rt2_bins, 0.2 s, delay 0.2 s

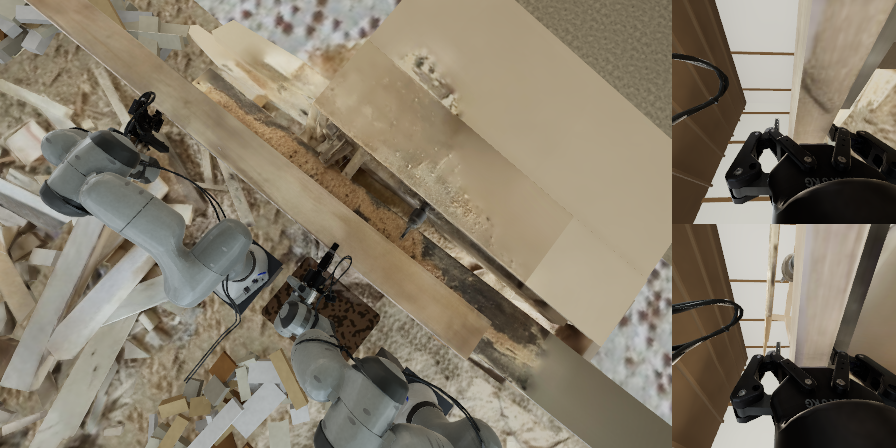R 250 172 46, 99 10 -3, -3 -1 -100, 76. L 249 1061 46, 94 33 -2, -2 -2 -100, 76. Camera 196 127 1094, 11 9 -99, 63 -78 0

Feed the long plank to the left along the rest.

0 128 131 128 128 128 130 37 128 131 128 128 128 128 35
